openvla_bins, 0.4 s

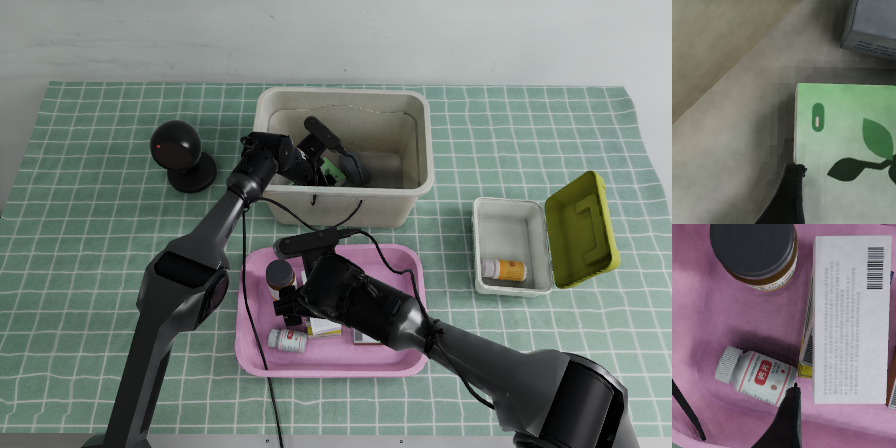R -19 117 744, -6 23 97, 97 -21 11, 73. L -34 -93 995, 33 12 93, 66 67 -33, 61. Camera 862, 0 -46 -89

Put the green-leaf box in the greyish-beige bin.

128 128 128 128 128 128 186 128 129 128 128 128 128 143
